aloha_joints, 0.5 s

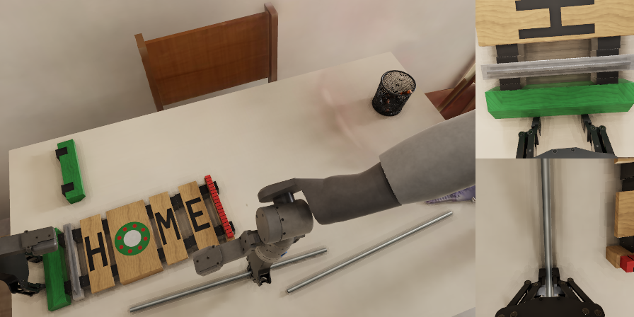R joints 94 33 -126 -110 67 46 10, 308 -80 11, 1 18 -98, 100 -4 0, 8. L joints -78 60 102 -72 -20 8 -63, 456 353 18, 4 -25 -97, -100 -3 -3, 55. Camera 121 20 811, 50 -18 -85, -33 -94 0
[-1.362, 1.042, 1.772, -1.260, -0.351, 0.141, -1.096, 0.76, 1.637, 0.575, -2.208, -1.921, 1.178, 0.806, 0.182, 0.11]

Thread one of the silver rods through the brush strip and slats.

[-1.362, 1.042, 1.772, -1.260, -0.351, 0.141, -1.096, 0.77, 1.747, 0.625, -2.191, -1.981, 1.189, 0.845, 0.264, 0.00]
